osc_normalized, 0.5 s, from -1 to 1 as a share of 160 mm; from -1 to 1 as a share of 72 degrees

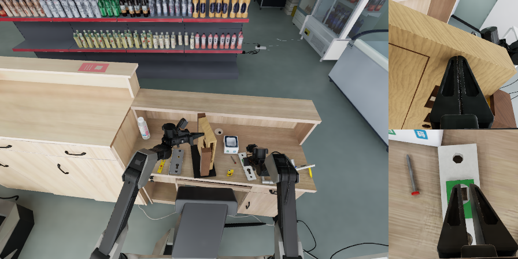R 524 -313 68, 72 10 -69, 15 -99 1, 8. L 517 -24 305, 32 -95 -3, -86 -31 41, 0. Camera -59 5 1013, 65 1 -76, 1 -100 0

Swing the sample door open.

[-0.004, -0.001, -0.005, 0.000, 0.000, 0.000, 0.85, 0.009, -0.161, 0.001, 0.000, 0.000, 0.000, 1.00]
